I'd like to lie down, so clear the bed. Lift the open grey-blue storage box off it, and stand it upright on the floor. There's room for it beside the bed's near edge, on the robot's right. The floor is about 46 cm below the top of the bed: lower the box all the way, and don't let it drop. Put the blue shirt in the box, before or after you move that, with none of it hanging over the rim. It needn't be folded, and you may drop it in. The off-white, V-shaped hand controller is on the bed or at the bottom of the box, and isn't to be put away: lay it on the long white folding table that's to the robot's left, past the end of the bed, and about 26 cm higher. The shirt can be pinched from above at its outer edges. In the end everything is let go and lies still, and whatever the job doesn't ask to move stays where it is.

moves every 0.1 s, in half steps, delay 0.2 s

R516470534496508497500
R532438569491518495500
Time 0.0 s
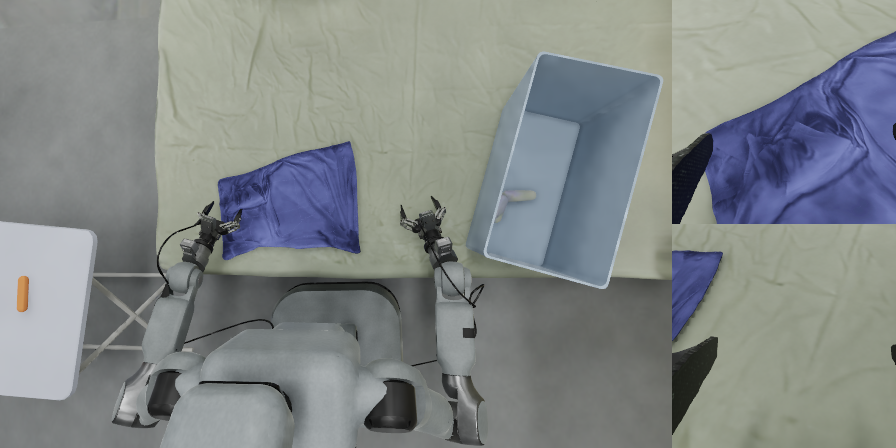C583 R530805286475556579596502529101e549744138 L371808284522558579597499474101e342735139

R535406594495520494493
R535406594497518493493e525522590
R536410589495518494491e609452605
R533416588492518493495
R535424583489516490494e635384635
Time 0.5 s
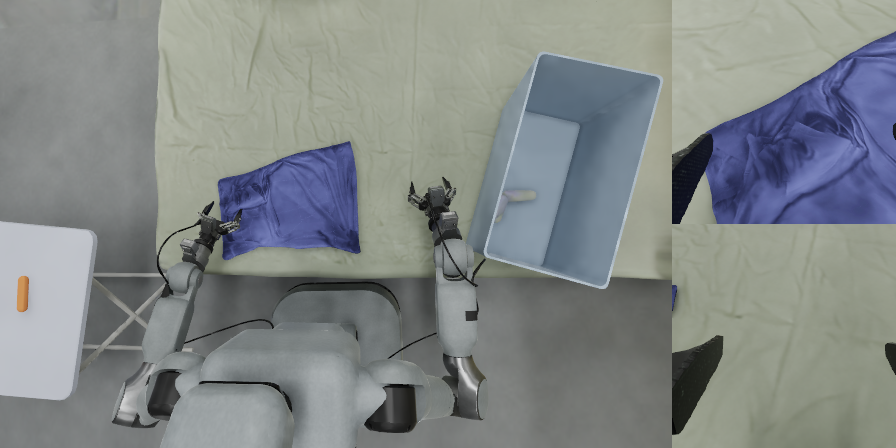C583 R539790303490563577599500512095e554747154 L371808284522558579597499474101e342735139

R533424584490516489500e596390634
R539424583490518489494
R536422587491518491495
R539420588491518491493e526408625
R544416588491520491495e512402620
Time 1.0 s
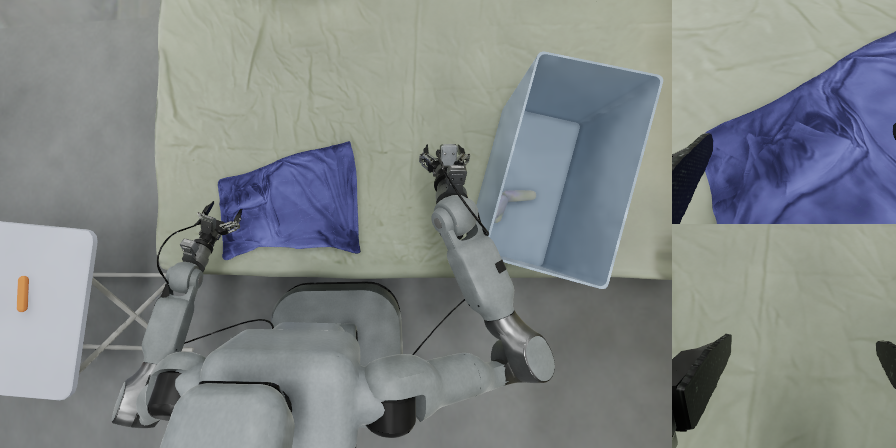C583 R548771324507571570600495495086e580723186 L371808284522558579597499474101e342735139

R548416588493520490494
R551414589493520490500
R560418580492526493494
R573414574492530493495
R577436546494528496494e479426559
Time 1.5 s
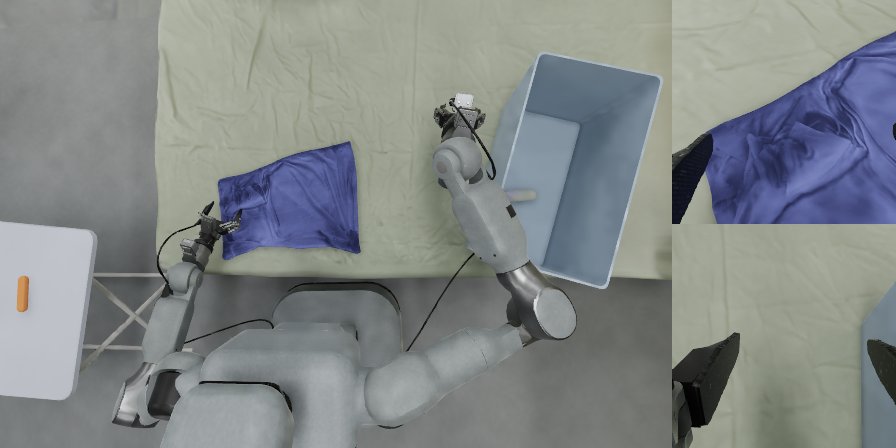C583 R558752344523576561597488478078e580701214 L371808284522558579597499474101e342735139

R581452522496526497500
R582470505497526499500
R546484505498516501500
R545492488499516503500e505474496
R556498474500518504500e513472485
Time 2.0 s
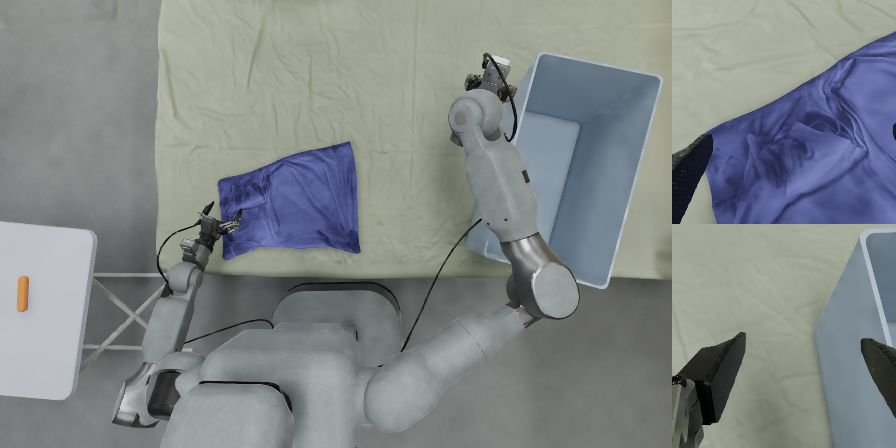C583 R575739352537578550589485457072e576688226 L371808284522558579597499474101e342735139

R577496466501522502500
R555500476500516500500
R543506473501512502500
R547510460503514505500e520488466
R562514449503518505500e524486458
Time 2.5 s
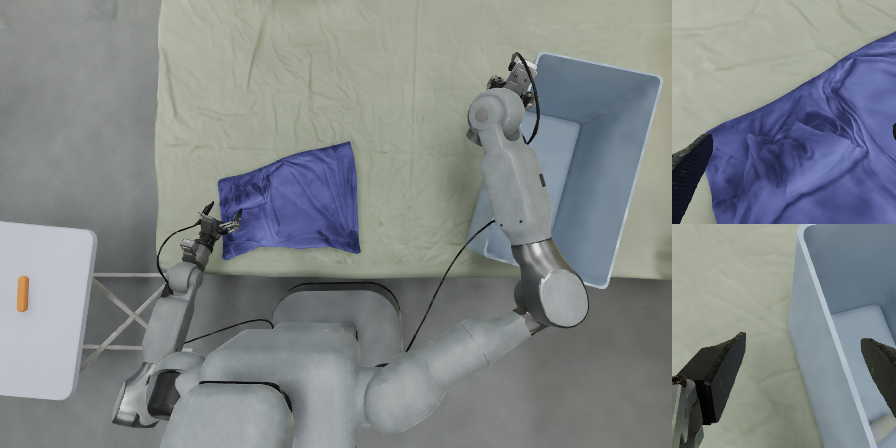C583 R587738347542579545583488445072e578684223 L371808284522558579597499474101e342735139

R542508467501512502500
R534510469501510502500
R543514460503514505500
R559520448503516505500
R540514463501512502500
